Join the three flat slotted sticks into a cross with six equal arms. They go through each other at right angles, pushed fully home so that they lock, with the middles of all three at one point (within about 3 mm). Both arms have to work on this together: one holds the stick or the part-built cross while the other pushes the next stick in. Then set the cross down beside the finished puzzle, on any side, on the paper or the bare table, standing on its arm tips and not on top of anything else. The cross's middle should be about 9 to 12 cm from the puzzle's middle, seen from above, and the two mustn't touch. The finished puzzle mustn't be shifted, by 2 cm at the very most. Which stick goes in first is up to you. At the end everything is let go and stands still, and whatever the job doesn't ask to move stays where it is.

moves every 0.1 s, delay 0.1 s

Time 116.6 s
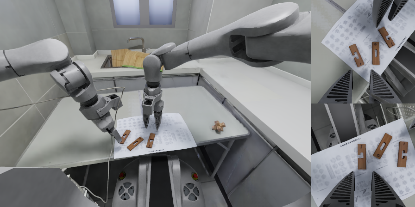C536 R496626369498600494402500522049e565519329 L454622349514598515574500433049e386514290 E500536

R501505499e493493500
R497498501
hold
hold
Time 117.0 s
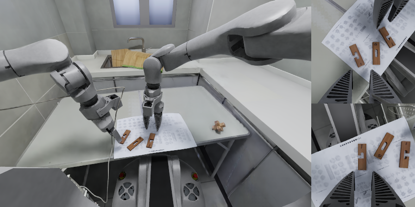C536 R497628369498600494402500522049e564518329 L454622349514598515575500433049e386514290 E500536

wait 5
R501505496499499499491
R502510492499499499491
R502513491
R502513495
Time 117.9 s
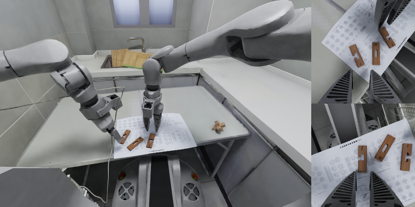C536 R496630366499600492402500520040e564519329 L454622349514598515575500433049e386514290 E500536

R502512498e498497500
R502510499e496496500
R498504501
R499504501
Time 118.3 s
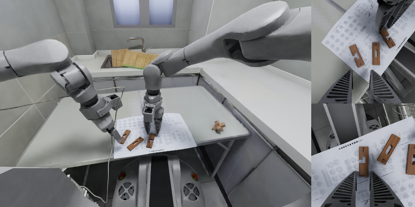C536 R497634366499600493402501521040e563519329 L454622349514598515575500433049e386514290 E500536

R500506500
R501508499
R501508499
R501505499
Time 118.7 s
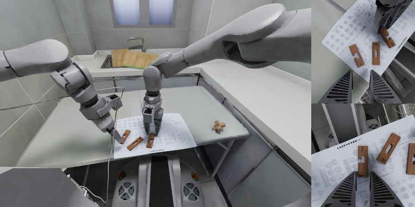C536 R497636366499600493402501521040e563519329 L454622349514598515575500433049e386514290 E500536

R501503500
R501502500
hold
hold
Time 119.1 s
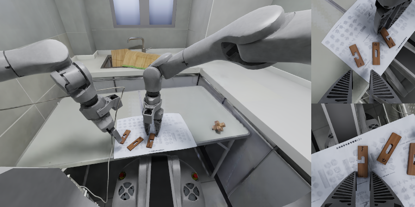C536 R497636366499600493402501521040e563520329 L454622349514598515575500433049e386514290 E500536

hold
hold
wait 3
R500501500500500500461
R500501500500500500461
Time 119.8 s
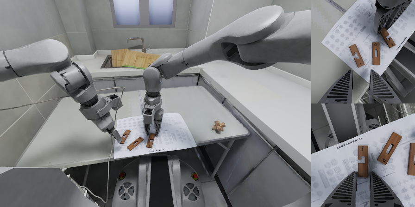C536 R497636366499600493402501521026e563520329 L454622349514598515575500433049e386514290 E500536

R500499500500500500475
R501499501500500500475
R501499501500500500475
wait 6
R501484501 L506502499
R501470501501501500490 L511504498
R499462502 L515503498
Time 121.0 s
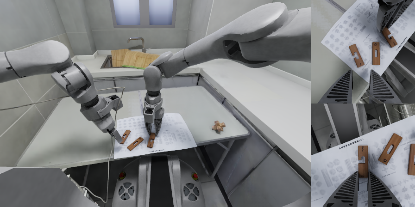C536 R498632365500600493402501521026e565516329 L456624348514598515575499434049e386515292 E500536

R510467508501506502490 L516503498
R520472513502510503490 L516503499
R523477515503511502490 L515502499e506493511
R526481515503512502490 L515502499500501500500e507490512
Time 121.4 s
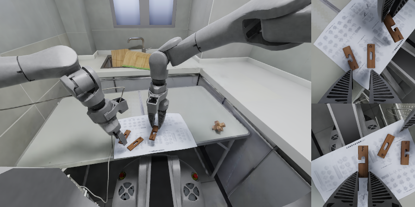C536 R504620369497600495405499530026e573507328 L461627345514598513575498434049e388515295 E500536

R527484515503513503490 L515496506
R526486515503512503490 L514498504
R516490510502507502490 L509500501
R513492508501506502490 L508500500
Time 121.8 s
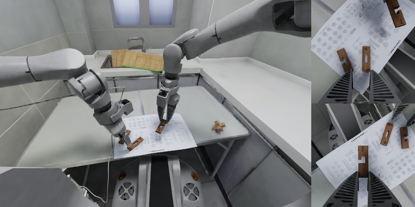C536 R514615373494600499410495543026e583502325 L466627346514598515574499433049e391513299 E500536

R513493508501507502490 L507501500e505491507
R513493508501507502490e511490495 L507501500e505489507
R510494506501505502490e508491495 L507494507
R507494506501504501490 L506496504
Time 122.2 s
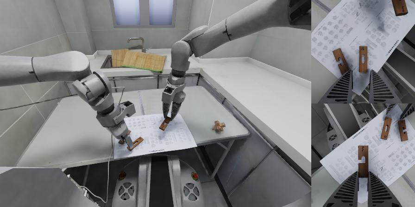C536 R519613376491600501413492549026e587499323 L468627346514598515574499433049e392512300 E500536

R505496505501504501490 L504499501
R505497504501503501490 L504500500
R505497503501503501490 L503500500e504492504
R505497504501503501490 L503500500e504490504
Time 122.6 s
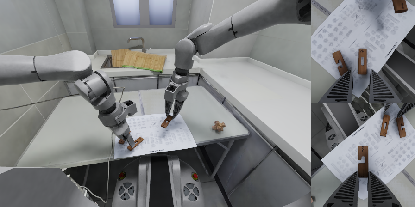C536 R521612377490600502415491553026e589498322 L469629344514598513574499433049e393511301 E500536

R505497504 L505495506
R503498503500502500490 L504497505
R501499501 L502499502
hold
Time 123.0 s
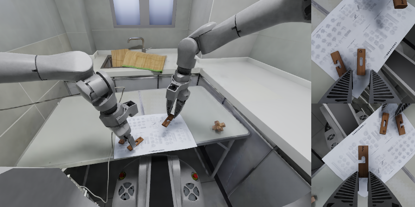C536 R523611378490599503416490554026e590497321 L471628345514598515574499433049e394509302 E500536

hold
hold
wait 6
L499505501500501500491
L499510501501501500491
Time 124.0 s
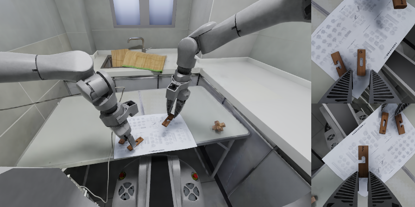C536 R523611378490599503417490555026e590497321 L470628346514598516574500433045e394510303 E500536

L500513499
L501513497
L501510497
L501508497e503499504
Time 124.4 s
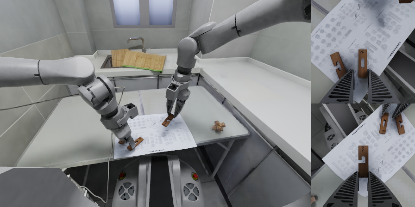C536 R523611378490599503417490555026e590497321 L470632347514598516574501432039e394511303 E500536

L501508498e503499504
L502503503
L501504501
L501507499
